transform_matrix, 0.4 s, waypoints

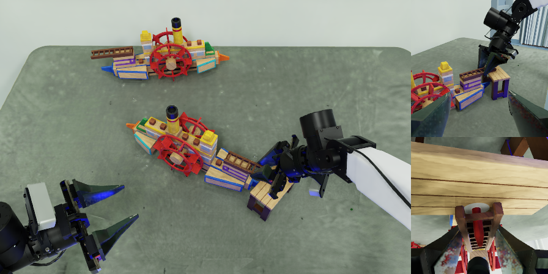R 331 -126 97, 22 63 -75, -88 46 12, 32. L 194 131 225, 51 -85 -15, -86 -51 1, 59. Camera -7 -8 715, 57 0 -82, 1 -100 0
right matrix: -0.418 -0.881 0.224 0.331 -0.629 0.458 0.628 -0.126 -0.655 0.121 -0.745 0.097; gripper: 0.032
left matrix: 0.084 -0.859 0.505 0.194 -0.127 -0.512 -0.850 0.131 0.988 0.008 -0.152 0.225; gripper: 0.059

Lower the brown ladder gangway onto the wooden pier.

right matrix: -0.412 -0.882 0.229 0.332 -0.626 0.456 0.632 -0.125 -0.662 0.117 -0.740 0.097; gripper: 0.048
left matrix: 0.074 -0.860 0.505 0.194 -0.122 -0.510 -0.851 0.131 0.990 0.002 -0.143 0.225; gripper: 0.060
